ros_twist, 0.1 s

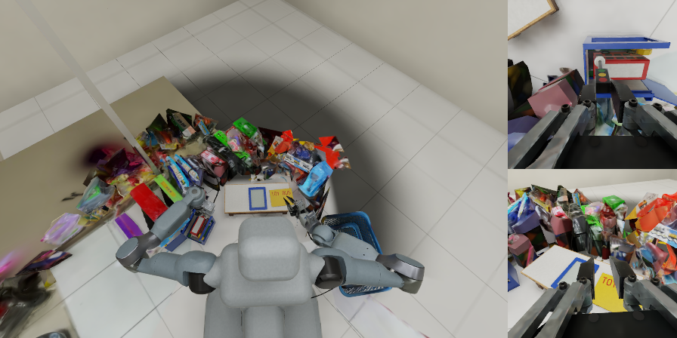R 403 -155 365, 80 47 -37, 50 -86 0, 20. L 369 327 253, 4 7 -100, -91 41 -1, 17. Camera -85 35 1647, 47 -1 -88, -3 -100 -1

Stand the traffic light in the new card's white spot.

right_twist: {linear: {x: 0.000, y: 0.000, z: 0.000}, angular: {x: 0.00, y: 0.00, z: 0.00}}
right_gripper: {position: 0.021}
left_twist: {linear: {x: 0.015, y: -0.001, z: -0.104}, angular: {x: 0.01, y: -0.05, z: 0.01}}
left_gripper: {position: 0.011}
